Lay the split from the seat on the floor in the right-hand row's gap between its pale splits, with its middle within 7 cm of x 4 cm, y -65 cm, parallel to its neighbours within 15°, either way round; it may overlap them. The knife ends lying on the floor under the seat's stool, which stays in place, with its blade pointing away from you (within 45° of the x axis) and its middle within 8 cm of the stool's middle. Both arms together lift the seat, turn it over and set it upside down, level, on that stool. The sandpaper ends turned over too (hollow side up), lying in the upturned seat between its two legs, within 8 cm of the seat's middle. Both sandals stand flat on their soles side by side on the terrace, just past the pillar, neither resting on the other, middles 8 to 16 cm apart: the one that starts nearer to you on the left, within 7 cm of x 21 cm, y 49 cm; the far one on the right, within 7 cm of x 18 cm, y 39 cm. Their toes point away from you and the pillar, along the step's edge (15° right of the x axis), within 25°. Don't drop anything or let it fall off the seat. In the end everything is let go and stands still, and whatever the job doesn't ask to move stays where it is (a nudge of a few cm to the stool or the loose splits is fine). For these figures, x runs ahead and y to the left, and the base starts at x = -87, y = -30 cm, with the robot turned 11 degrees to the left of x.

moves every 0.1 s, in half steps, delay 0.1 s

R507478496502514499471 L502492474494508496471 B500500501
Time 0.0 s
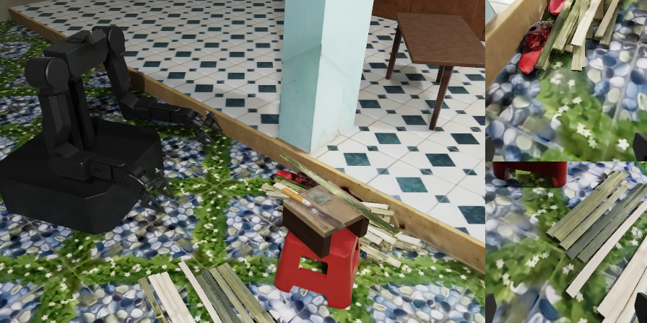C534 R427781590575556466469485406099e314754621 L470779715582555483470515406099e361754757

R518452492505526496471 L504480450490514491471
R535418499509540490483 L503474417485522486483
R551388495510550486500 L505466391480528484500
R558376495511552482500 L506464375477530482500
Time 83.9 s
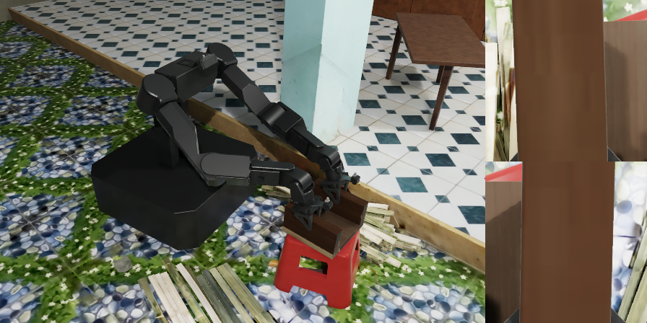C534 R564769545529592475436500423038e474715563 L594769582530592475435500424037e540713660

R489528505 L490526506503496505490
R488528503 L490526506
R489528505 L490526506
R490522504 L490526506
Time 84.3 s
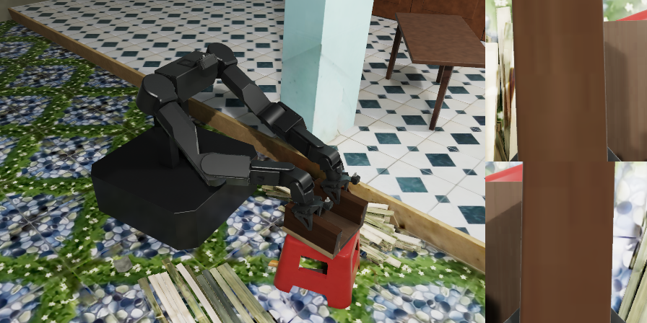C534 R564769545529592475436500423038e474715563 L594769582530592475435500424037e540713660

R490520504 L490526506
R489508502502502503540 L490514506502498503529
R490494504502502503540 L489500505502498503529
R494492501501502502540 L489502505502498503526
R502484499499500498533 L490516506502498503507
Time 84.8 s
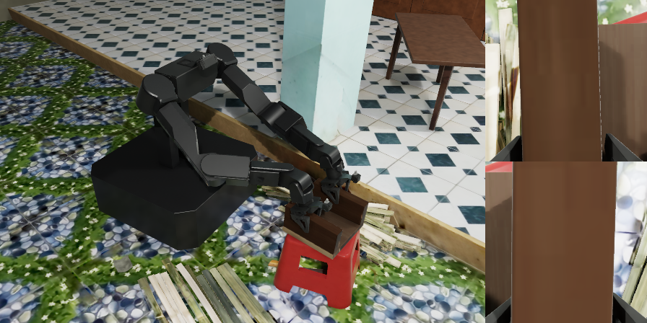C534 R562770546527593476436499423069e474716563 L594766581530592475435500424061e540714661

R486462511491500489518 L467514526497498499500
R468442525486500481509 L449498544492498491500
R452438547482494476500 L424494552482502486500
R442442558482492476500 L406496557480504484500
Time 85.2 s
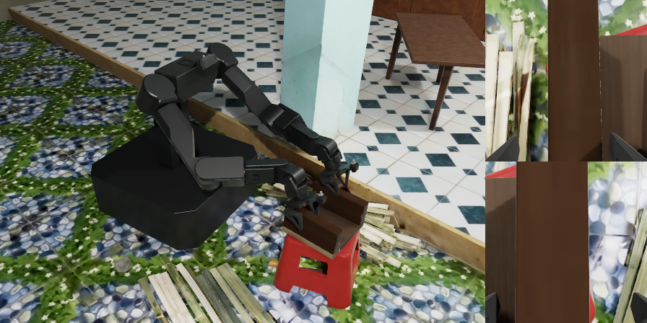C534 R558764547533589469433498426094e468718560 L593758586538588472437502422064e541721669

R426448582480490472500 L389488567476506480500
R410452590478492469500 L379488581472506478500
R389468598479488471500 L371504603475504478500
R380474599479488471500 L367516612477504479500e439592633
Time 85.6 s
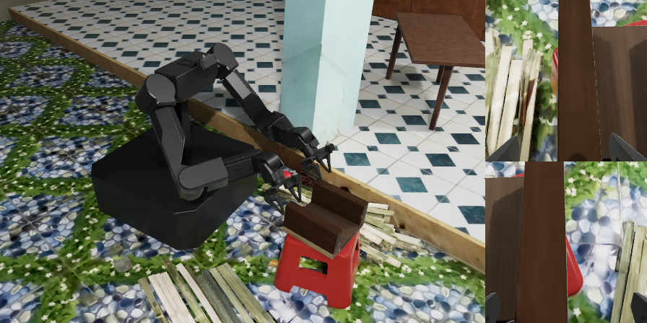C534 R540755560550572452433498426094e452725554 L575750602557571457438503422064e535742693

R368484576485492476500 L386518623485502484500e444568632
R361494557491492482500 L406518637493498485500
R353502510494498490500e375524482 L440526649504492491500
R352514482501500497500e340528490 L455538651514492496500
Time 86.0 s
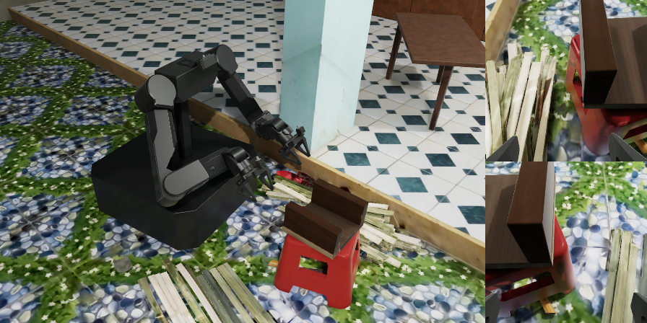C534 R517753569560559446434498425094e437729552 L562748624567558454439507421064e528751715

R354522455507506500500 L478538658519488497500
R361508441506508501500 L488538661522486501500
R364496434502508499500 L493538662523484500500
R366500437503508498500e312452521 L499534664522482498500e448468636
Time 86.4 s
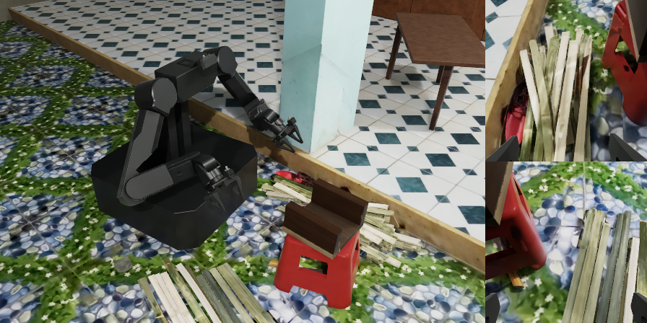C534 R490759561558561446433498426094e405729551 L559751653574558466446521419064e524747740

R361504436503510501500e319432531 L494536664523482500500e442458633
R365502431501510502500 L491540666523482500500
R367500435499510503500 L484544666526484500500
R365504438497510502500 L474550665528486504500
